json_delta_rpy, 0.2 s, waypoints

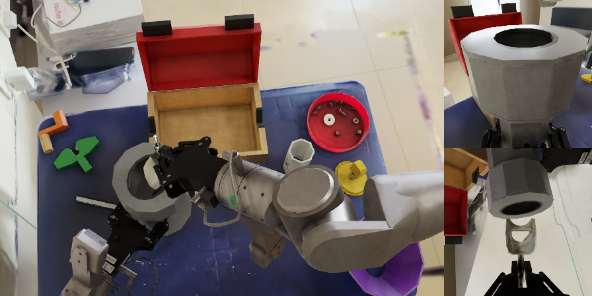R 401 59 340, 56 60 -57, -65 74 15, 9. L 393 103 130, 76 -63 -18, -64 -77 1, 54. Camera 153 12 988, 36 -5 -93, -14 -99 0

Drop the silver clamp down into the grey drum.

{"right": {"position": {"x": 0.6, "y": 10.3, "z": -1.7}, "rotation": {"roll": -1.3, "pitch": -3.8, "yaw": 3.5}, "grip": 0.00}, "left": {"grip": 0.55}}
